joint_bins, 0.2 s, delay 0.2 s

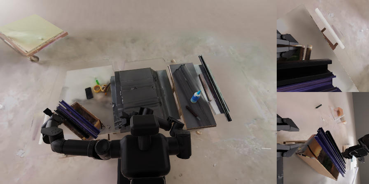R joints -30 -15 63 -118 -20 54 35, 247 207 49, -16 83 -53, 99 14 -7, 34. L joints 95 97 56 -62 133 23 21, 343 753 -45, 28 37 -88, 79 -61 -1, 4. Camera -144 43 1265, 50 -3 -86, -5 -100 0

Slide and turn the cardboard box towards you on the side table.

128 128 128 128 128 128 128 79 129 136 128 136 126 131 122 0
